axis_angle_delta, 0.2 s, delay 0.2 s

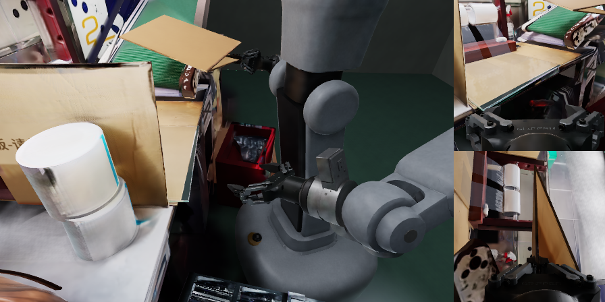R 159 -293 187, 98 -3 22, -22 5 98, 4. L 269 201 71, 40 -85 -34, -91 -42 0, 102. Camera 442 635 470, -24 -78 -58, -96 29 0

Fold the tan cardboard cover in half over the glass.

right position: -5.0 -8.7 6.7; rotation: 0.05 -0.25 -0.97 19.9; gripper: 0.0
left position: 0.0 0.0 0.0; gripper: 10.2
